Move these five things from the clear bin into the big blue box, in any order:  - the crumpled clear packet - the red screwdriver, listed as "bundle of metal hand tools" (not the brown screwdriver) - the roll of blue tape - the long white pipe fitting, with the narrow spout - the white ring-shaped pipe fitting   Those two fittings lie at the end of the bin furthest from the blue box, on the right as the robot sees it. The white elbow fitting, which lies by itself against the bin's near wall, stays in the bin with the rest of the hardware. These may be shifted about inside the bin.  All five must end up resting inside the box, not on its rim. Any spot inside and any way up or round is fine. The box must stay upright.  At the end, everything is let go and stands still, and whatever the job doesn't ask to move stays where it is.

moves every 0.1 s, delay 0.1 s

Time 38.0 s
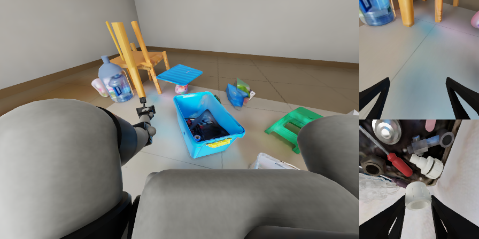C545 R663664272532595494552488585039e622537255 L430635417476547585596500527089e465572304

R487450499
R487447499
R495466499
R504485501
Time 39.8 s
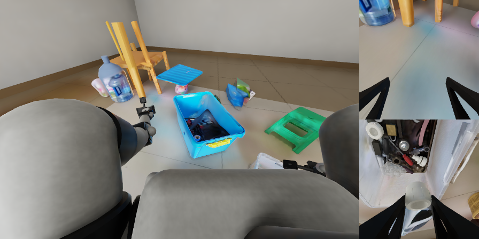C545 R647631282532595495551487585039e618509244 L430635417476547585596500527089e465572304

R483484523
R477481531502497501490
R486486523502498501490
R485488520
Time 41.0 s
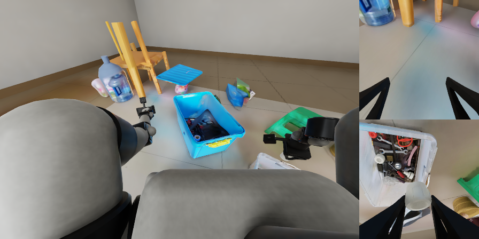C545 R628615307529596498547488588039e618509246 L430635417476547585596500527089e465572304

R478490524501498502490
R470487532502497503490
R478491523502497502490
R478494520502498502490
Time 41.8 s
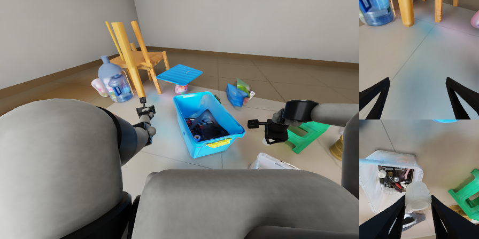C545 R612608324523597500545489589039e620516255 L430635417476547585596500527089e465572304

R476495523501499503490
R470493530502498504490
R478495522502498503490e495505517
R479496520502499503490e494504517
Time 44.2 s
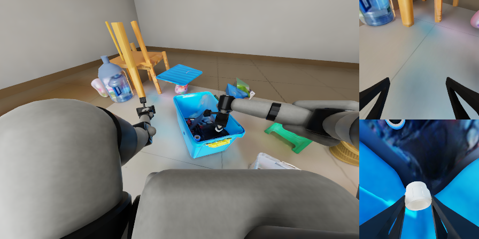C545 R564629356510599499544496590039e598547294 L430635417476547585596500527089e465572304

R482528503
R477533503499499499490
R482526500
R484522502499499499490
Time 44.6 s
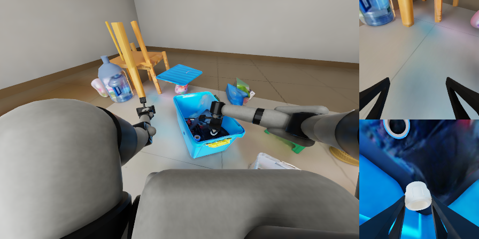C545 R558639357511599497545498589039e592554297 L430635417476547585596500527089e465572304

R485524503
R484523503500499499490
R483522500
R489514502500498500490
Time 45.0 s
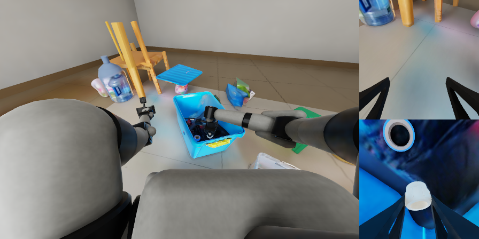C545 R554646357513599496545498589039e586559299 L430635417476547585596500527089e465572304

R491511502e490503504
R493510503e491502504
R493510501
R492507502
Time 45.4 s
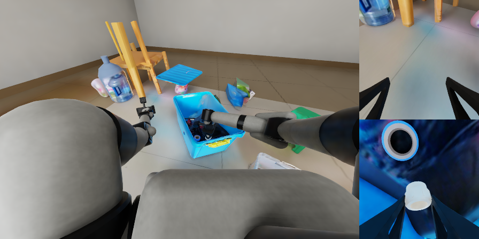C545 R552651357514599495544498590039e582561300 L430635417476547585596500527089e465572304

R492507502
R493508502
R493509501
R495506502
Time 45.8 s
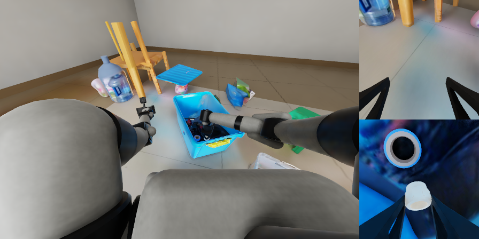C545 R550654357514599495544499590039e580562301 L430635417476547585596500527089e465572304

R497503503501499500515
R498501503501500500515
R498500503501500500514
R498500503
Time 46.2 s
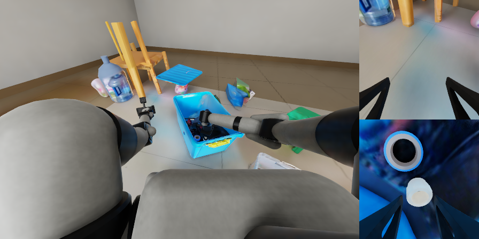C545 R550654357514599495544499590052e579563301 L430635417476547585596500527089e465572304

R498501502
R499500502
hold
hold
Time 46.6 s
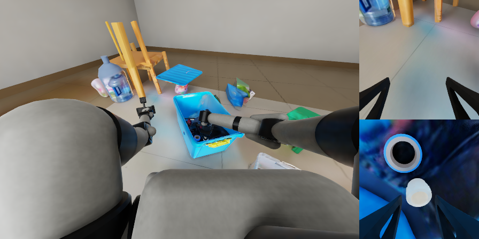C545 R549654357514599496544498590052e581561300 L430635417476547585596500527089e465572304

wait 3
R513481500
R526461499501500501500
R538447500503503501500
R545447501504505500500
R540450497503505501500
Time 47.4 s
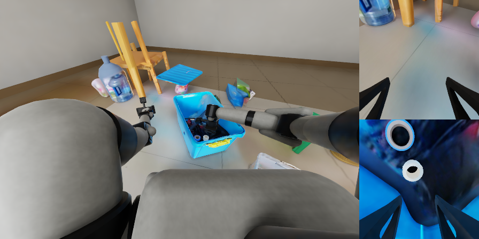C545 R557640357512599499544496590052e590554298 L430635417476547585596500527089e465572304

R538450497503505501500
R538449497503505501500
R538448497503505502500
R540453492503503503500
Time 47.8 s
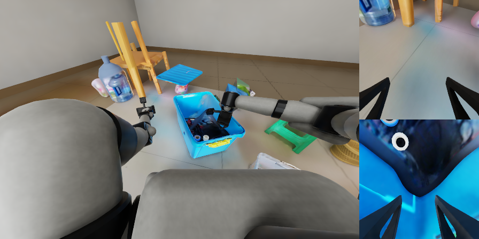C545 R572618357509600504550492586052e604539289 L430635417476547585596500527089e465572304

R541459489504502503500e526460466
R539474482503500503500e524467463
R538482483504498502500
R523494485
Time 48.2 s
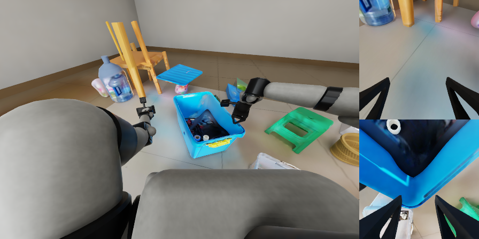C545 R585606354505599509550489586052e612527279 L430635417476547585596500527089e465572304

R522504481501498503500
R521508478502495504500
R522508478501497502500
R524509478501497501500
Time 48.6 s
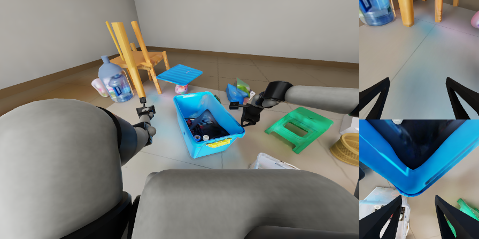C545 R596606347502599514547487588052e618522267 L430635417476547585596500527089e465572304

R519511476501494503500
R522514472499494502500
R527514472500495500500
R525514473501493500500
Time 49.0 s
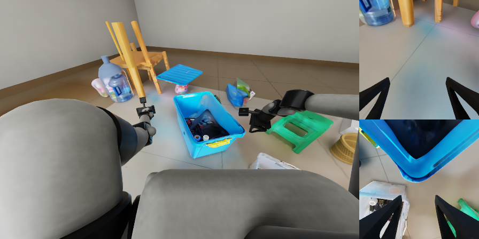C545 R602610339497599516538486592052e619517258 L430635417476547585596500527089e465572304

R527515470500492499500
R519511478499495499500
R519510480499495498500
R522513477500493498500
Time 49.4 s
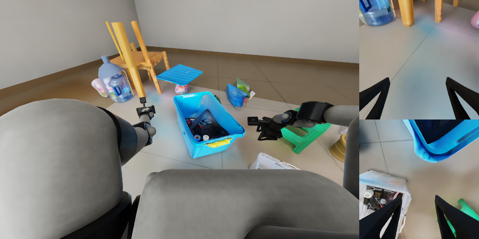C545 R609614332496598517528485595052e619513251 L430635417476547585596500527089e465572304

R528517469499493497500
R522513476499496497500
R519511480499494497500
R520513477499491496500
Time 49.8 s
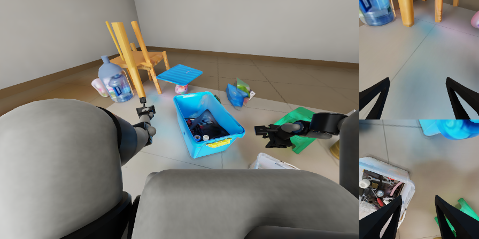C545 R617619324498599516519484597052e619511248 L430635417476547585596500527089e465572304

R527517470498492495500
R519513476498495497500
R518512479499494496500
R520514477499491495500
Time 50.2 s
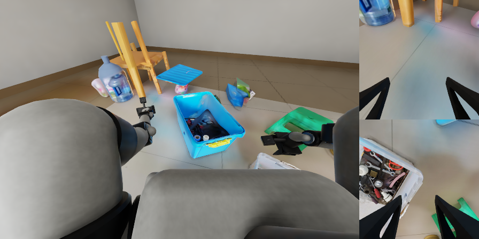C545 R625624316502599517505483598052e618511247 L430635417476547585596500527089e465572304

R526519469498491494500
R518513476498495496500
R516512478498494495500
R519514476498491494500
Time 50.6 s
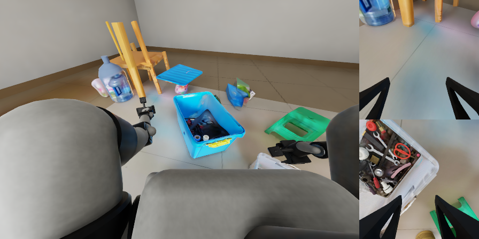C545 R632629308507599516495485599052e618511247 L430635417476547585596500527089e465572304

R525518469497490493500
R516513477498495496500
R515511480499494496500
R519514477499491494500
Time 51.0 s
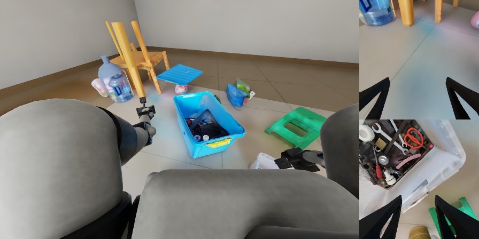C545 R640634301513598517480486597052e619513247 L430635417476547585596500527089e465572304

R524518469497490492500
R521521468497491493500
R522520473498491493500
R522521473498491493500
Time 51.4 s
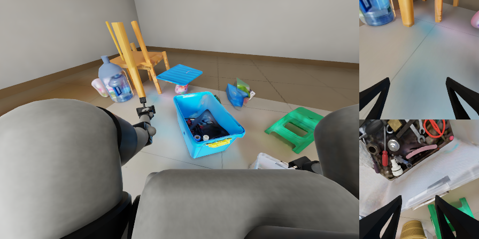C545 R650641290522596517466492594052e620515248 L430635417476547585596500527089e465572304

R511515481498494496500
R510519484498495497500
R513524486499494496500
R514527483498495496500
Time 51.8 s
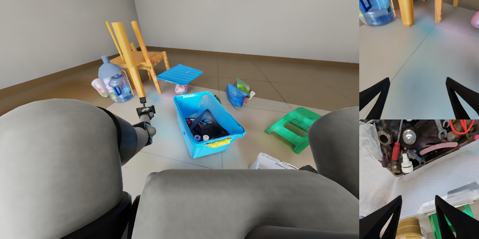C545 R655647284526595517458495591052e621520250 L430635417476547585596500527089e465572304

R508523487499496498500
R505519492
R504516496500499499500
R503514500
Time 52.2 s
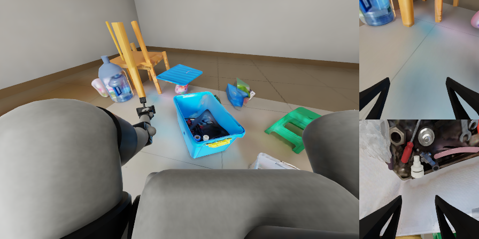C545 R659656279528595517453498588052e622528252 L430635417476547585596500527089e465572304

R501512500500499499500
R502510499
R502509498
R502508499
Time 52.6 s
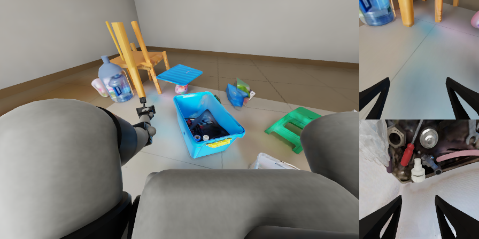C545 R660660279529594517452499588052e622532253 L430635417476547585596500527089e465572304

R502508499499499500500
R502508499
R501505499
R498503498
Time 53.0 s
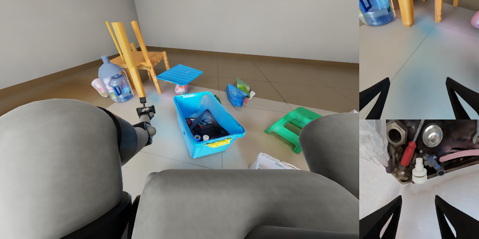C545 R661662279529594517452499588052e622535254 L430635417476547585596500527089e465572304

R498501499
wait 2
R501515502500498500500
R503530504499497500500
R499529502
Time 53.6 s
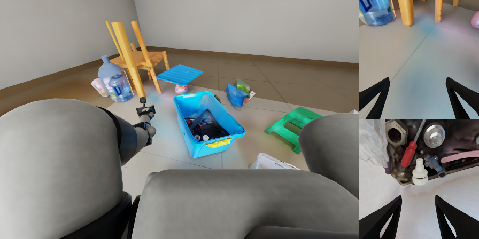C545 R663666280530594517450500586052e622539255 L430635417476547585596500527089e465572304

R494525500499498502500
R500522502
R506520503
R500520502
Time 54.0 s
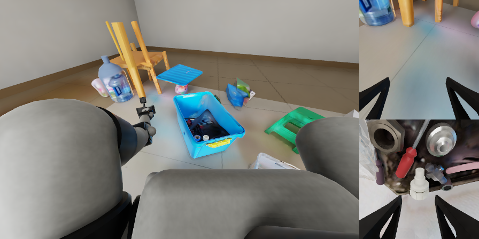C545 R663674281529594517448500586052e621548256 L430635417476547585596500527089e465572304

R500517500
R501515501
R501509501500500500460
R498505500500500500460
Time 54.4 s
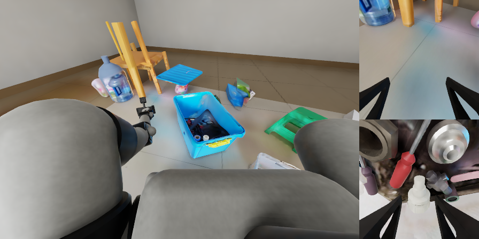C545 R664679281528594517448500585040e620554257 L430635417476547585596500527089e465572304

R499502499500500500461
R500501500500500500469
R499501500500500500469
R499501500500500500469
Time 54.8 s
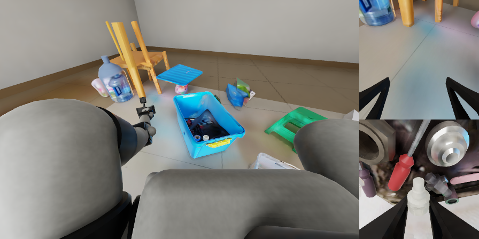C545 R664680281528595517448500585032e620554257 L430635417476547585596500527089e465572304

R498489499
R498477499
R496466497
R502458501
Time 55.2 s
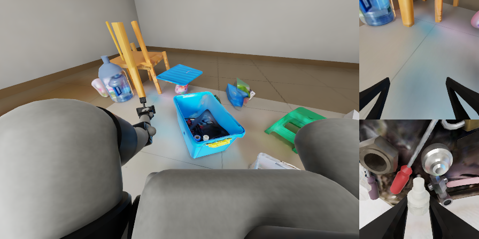C545 R659674280525595517447499585032e621547256 L430635417476547585596500527089e465572304

R500452502
R497449500
R498443502
R500440503
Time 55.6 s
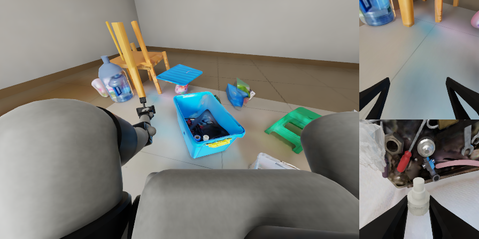C545 R656656280525595517447499585032e622530253 L430635417476547585596500527089e465572304

R503461502
R505484500
R501499498
R500501497
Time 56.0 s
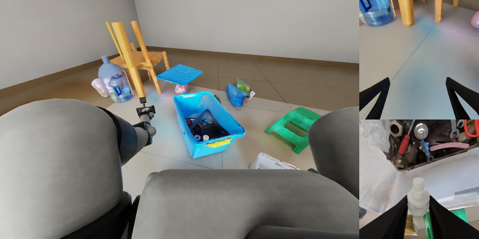C545 R657645282528594519448498585032e620519249 L430635417476547585596500527089e465572304

R500501497
R500501498
R500501498
hold
hold
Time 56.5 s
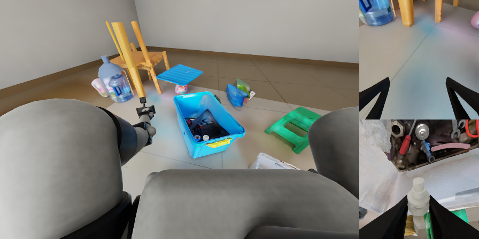C545 R657645281528594518448499585032e620517248 L430635417476547585596500527089e465572304

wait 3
R496479507498502501490
R492458514497503501490
R489448531496506501490
R490451541494509501490
R480457544492508503490
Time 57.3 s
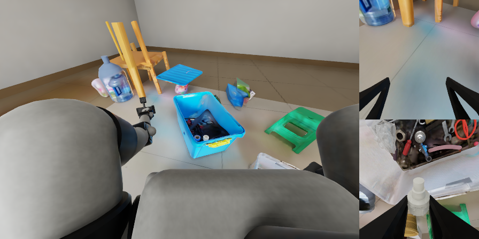C545 R652630287526596505456508589032e617509245 L430635417476547585596500527089e465572304

R475461542492508504490
R475463542493509503490
R472465543493508504490
R470473539495506504490
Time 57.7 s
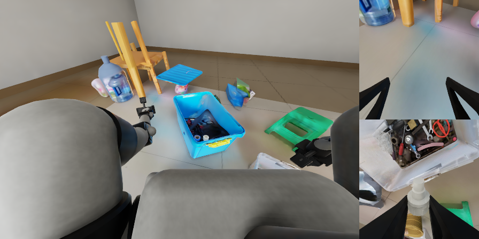C545 R643616302521597489467518593031e617506244 L430635417476547585596500527089e465572304

R474480533497506503490
R476484529497506503490
R483490520499504502490
R482490523501504502490
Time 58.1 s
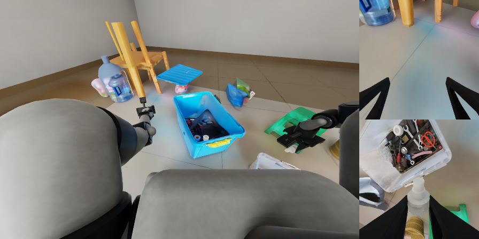C545 R634609313516597483472521594031e618508248 L430635417476547585596500527089e465572304

R478490524500506502490
R472488529500506502490
R478491522501503502490
R478494520501503502490
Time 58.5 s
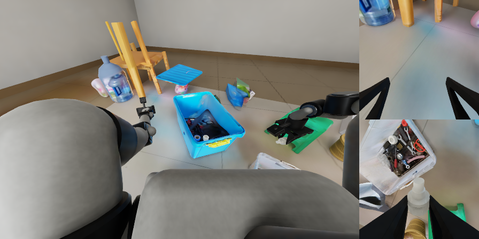C545 R626606320513597480479522595031e619511251 L430635417476547585596500527089e465572304

R475495522501506502490
R466494529502506503490
R475496520501503503490
R476499517502503502490
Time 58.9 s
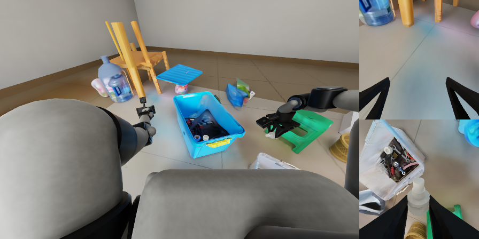C545 R618605327510597480485522596031e619514255 L430635417476547585596500527089e465572304

R473500520503505501490
R466499525504506502490
R473499518503503503490
R475500516503503502490
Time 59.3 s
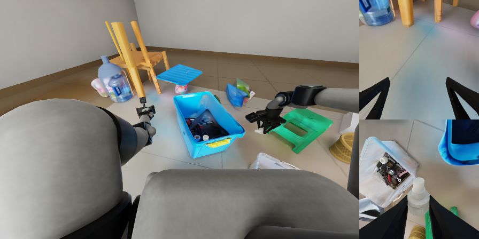C545 R607605334506598482491518598031e619519261 L430635417476547585596500527089e465572304

R472501519503505501490
R464502523504505502490
R473501517503502502490
R476501517504503501490
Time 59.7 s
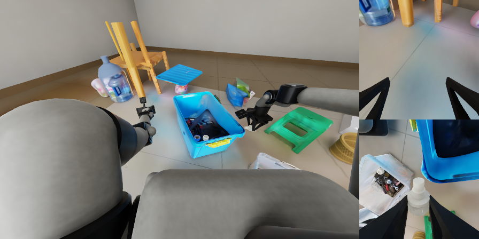C545 R596607340502599484496516599031e618523267 L430635417476547585596500527089e465572304

R474503521505506501490
R466504524505506502490
R475503518504503502490
R478506517504503501490
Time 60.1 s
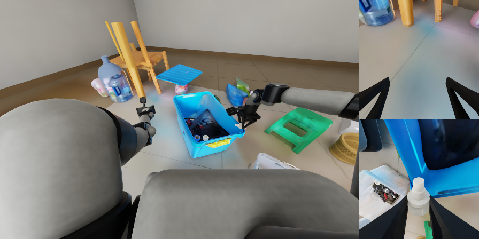C545 R585608346500599487502513599031e616528273 L430635417476547585596500527089e465572304

R478511520505506500490
R471514523505507500490
R477511515503504501490
R482515514503504500490
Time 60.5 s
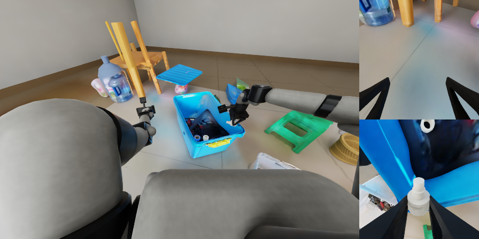C545 R578611352499600493509507599031e613534279 L430635417476547585596500527089e465572304

R482521517504506499490
R476526519504507500490
R479519510502504501490
R485520510502505499490
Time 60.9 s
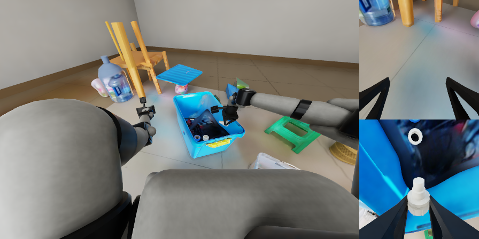C545 R569619358498600496517504599031e608542286 L430635417476547585596500527089e465572304

R487526514503506498490
R482531516504506499490
R483523508502504500490
R487521509502505499490
